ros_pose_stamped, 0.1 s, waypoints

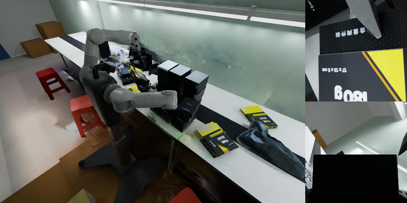R 358 57 282, 11 98 18, 50 -21 84, 53. L 416 112 370, -13 -25 -96, -90 44 0, 79. Camera -295 -755 974, 52 52 -67, 69 -72 -1
right_pose: {position: {x: 0.3579, y: 0.0571, z: 0.2823}, orientation: {x: -0.206, y: -0.607, z: -0.750, w: 0.165}}
right_gripper: {position: 0.0533}
left_pose: {position: {x: 0.4162, y: 0.1120, z: 0.3697}, orientation: {x: 0.522, y: -0.841, z: 0.075, w: 0.122}}
left_gripper: {position: 0.0789}

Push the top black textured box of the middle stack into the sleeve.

right_pose: {position: {x: 0.3567, y: 0.0551, z: 0.2696}, orientation: {x: -0.046, y: -0.686, z: -0.726, w: 0.002}}
right_gripper: {position: 0.0126}
left_pose: {position: {x: 0.4157, y: 0.1120, z: 0.3715}, orientation: {x: 0.522, y: -0.835, z: 0.090, w: 0.145}}
left_gripper: {position: 0.0791}
